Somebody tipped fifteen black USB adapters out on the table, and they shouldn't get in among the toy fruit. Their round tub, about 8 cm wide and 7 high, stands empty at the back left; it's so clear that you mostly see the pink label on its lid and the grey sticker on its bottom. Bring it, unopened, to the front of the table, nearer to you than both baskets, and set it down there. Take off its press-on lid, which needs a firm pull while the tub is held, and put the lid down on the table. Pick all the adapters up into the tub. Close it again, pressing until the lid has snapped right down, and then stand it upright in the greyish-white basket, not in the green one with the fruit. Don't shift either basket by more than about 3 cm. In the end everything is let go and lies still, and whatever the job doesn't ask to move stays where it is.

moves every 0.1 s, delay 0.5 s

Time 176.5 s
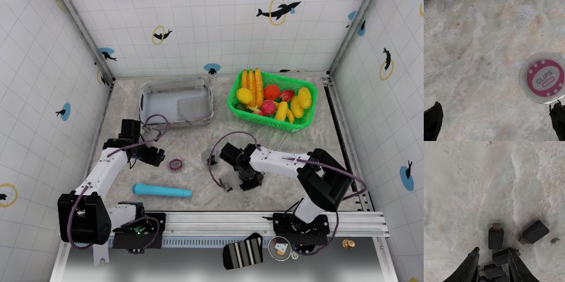C561 R522743331500600500469500595024 L429724360516591538591501458092

R500510497
R499508498
R500508498
R500508497498500498500
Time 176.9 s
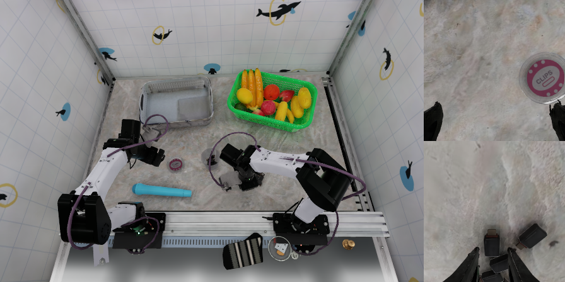C561 R522744332499600501471499596024 L429724360516591538591501458092

R500508497498500497500
R500506497
R500503498
R498500499
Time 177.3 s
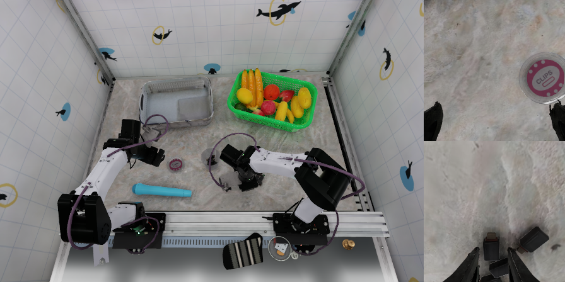C561 R522745332498600501471499596024 L429724360516591538591501458092

hold
hold
hold
hold
